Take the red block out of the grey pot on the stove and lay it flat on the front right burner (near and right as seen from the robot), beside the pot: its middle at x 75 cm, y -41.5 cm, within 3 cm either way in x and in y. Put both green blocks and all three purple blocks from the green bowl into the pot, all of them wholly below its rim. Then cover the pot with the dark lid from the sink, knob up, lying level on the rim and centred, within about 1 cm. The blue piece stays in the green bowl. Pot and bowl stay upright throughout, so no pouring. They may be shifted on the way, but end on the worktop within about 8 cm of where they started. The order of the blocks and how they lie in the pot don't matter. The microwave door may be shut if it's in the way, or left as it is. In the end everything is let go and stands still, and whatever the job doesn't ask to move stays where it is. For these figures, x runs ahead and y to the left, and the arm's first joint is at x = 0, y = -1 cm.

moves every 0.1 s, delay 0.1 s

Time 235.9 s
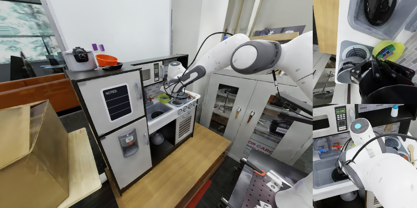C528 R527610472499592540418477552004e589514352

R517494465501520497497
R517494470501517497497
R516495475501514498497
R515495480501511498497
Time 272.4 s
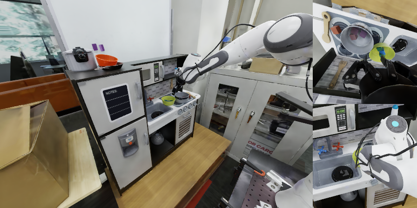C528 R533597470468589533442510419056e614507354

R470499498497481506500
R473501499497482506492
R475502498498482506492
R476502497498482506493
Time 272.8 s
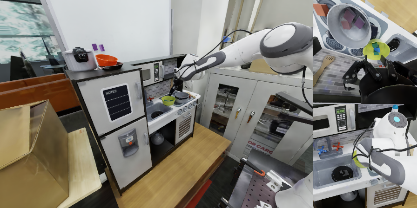C528 R525598469460589524458506410048e614514358

R480503498498484506500
R484503499498486505500
R487503500498488505500
R488502500498490505500
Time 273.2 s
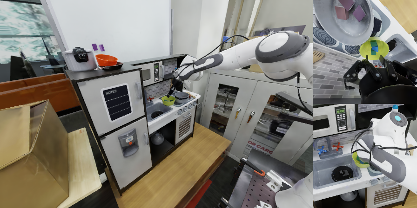C528 R522601469456588517469504405048e614519360

R487501499498490505500
R487500498498490505500
R487499498499491504500
R489497499499493504500
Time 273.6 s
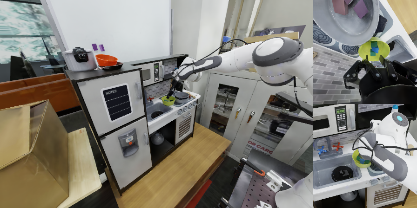C528 R520603468454588513476502403048e614523362

R490495500500495504500
R491493499500496503500
R492492499500497503500
R492491498500497503500
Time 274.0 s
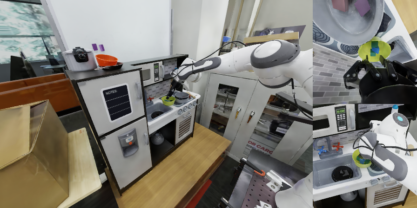C528 R520604469453587512478501402048e613525363

R493492498500497503500
R494493499500498502500
R497496499
R498498500
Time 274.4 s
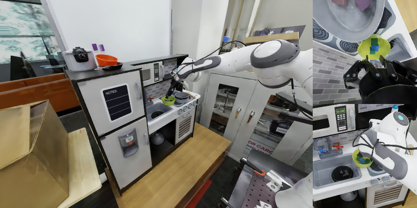C528 R518603468451586511480501402048e613525362

R500500499
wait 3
R497506501499500501500
R493512502499499501500
R490517503
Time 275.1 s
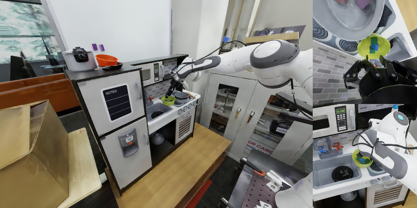C528 R517603468450586510481500402048e612526363

R488520504500499502500
R490516505
R494515505
R498512506
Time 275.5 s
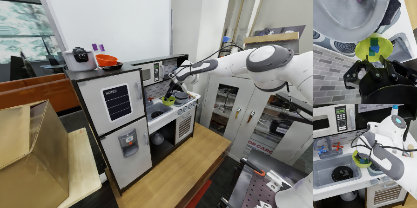C528 R514608468448585508482498402048e611530364

R499510506
R500509506
R500509506
R499508505
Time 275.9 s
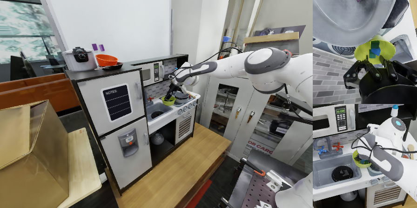C528 R514611468448585507483498402048e610532364

R499509505
R499510505
R499508505
R499506505
